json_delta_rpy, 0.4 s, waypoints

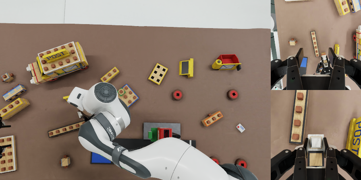R 467 239 48, -17 44 -88, 92 38 1, 31. L 389 409 293, -1 0 -100, 99 12 -1, 57. Camera 450 10 878, 15 -2 -99, 0 -100 2

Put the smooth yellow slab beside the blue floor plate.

{"right": {"position": {"x": -1.0, "y": -0.1, "z": -5.9}, "grip": 0.65}, "left": {"position": {"x": -0.1, "y": 0.3, "z": 0.1}}}
